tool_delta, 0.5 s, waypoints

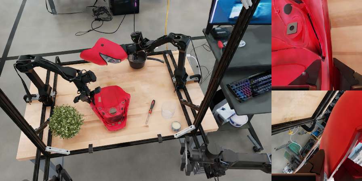R -129 988 1108, -94 35 -2, -27 -76 -59, 6. L -269 1085 745, 42 82 -39, -91 38 -19, 7. Camera 1172, 0 79 62, 100 0 0

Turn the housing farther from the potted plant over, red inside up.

R500500500500500500494 L500500500501500500519
